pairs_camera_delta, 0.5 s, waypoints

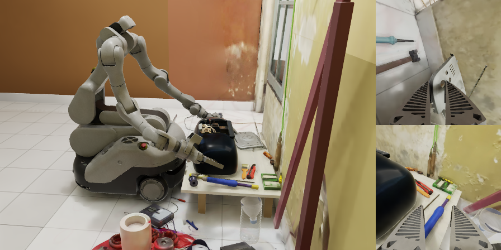R 149 198 1665, 83 39 40, 37 17 -91, 66. L 331 70 2367, 83 56 3, 48 -69 -55, 35. Camera 1065, 0 -94 -34

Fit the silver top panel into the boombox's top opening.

R: position x=-1 y=+0 z=-1 rotation rx=-0.2 ry=+0.4 rz=+0.4 grip=-1 | L: position x=+0 y=-32 z=-11 rotation rx=-5.3 ry=+0.7 rz=-1.8 grip=-35
